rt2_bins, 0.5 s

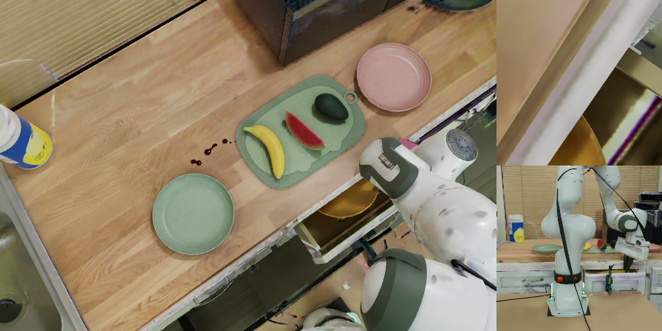R 222 -328 -65, 7 16 -99, -82 -56 -15, 7. Camera 244 83 991, 21 -15 -97, -57 -82 0

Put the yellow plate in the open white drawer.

0 133 128 114 105 88 156 255
